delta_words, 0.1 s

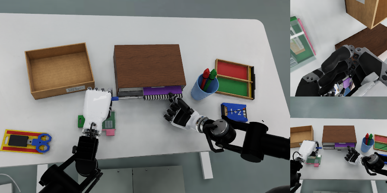R 228 847 335, -39 0 92, 0 100 0, 13, tips -44 126 182, -48 163 202, -49 123 148, -68 130 138, -87 137 128. L 24 845 306, 52 71 49, -3 -55 83, 11, tips 36 117 189, 39 166 199, 43 125 148, 65 130 140, 85 134 133. Camera 911, 15 92 35, 99 -17 0

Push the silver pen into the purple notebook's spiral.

R close 13t500500500 L right 5 up 1 away 1 tipaway 0 close 11t500500500i500500500
